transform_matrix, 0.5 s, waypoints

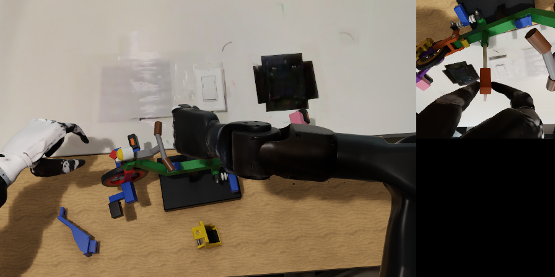R 458 -13 250, 34 -21 -92, 36 93 -8, 13, tips 14 92 167, 13 124 187, 6 91 124, -8 97 116, -31 110 118. L 483 209 207, -5 -66 -75, 95 -27 16, 31, tips -12 95 163, -12 149 170, -3 110 116, 11 112 111, 35 114 109. Camera 139 15 1118, 35 -4 -94, -12 -99 0
right matrix: -0.869 0.361 0.337 0.458 0.305 0.929 -0.208 -0.013 -0.389 -0.078 -0.918 0.250; gripper: 0.013; thumb: 0.014 0.092 0.167; index: 0.013 0.124 0.187; middle: 0.006 0.091 0.124; ring: -0.008 0.097 0.116; little: -0.031 0.110 0.118
left matrix: 0.308 0.950 -0.054 0.483 0.706 -0.266 -0.656 0.209 -0.637 0.164 -0.753 0.207; gripper: 0.031; thumb: -0.012 0.095 0.163; index: -0.012 0.149 0.170; middle: -0.003 0.110 0.116; ring: 0.011 0.112 0.111; little: 0.035 0.114 0.109

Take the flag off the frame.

right matrix: -0.868 0.364 0.338 0.459 0.308 0.928 -0.208 -0.013 -0.390 -0.077 -0.918 0.286; gripper: 0.000
left matrix: 0.308 0.950 -0.053 0.483 0.707 -0.266 -0.656 0.208 -0.637 0.164 -0.753 0.207; gripper: 0.037; thumb: -0.012 0.096 0.163
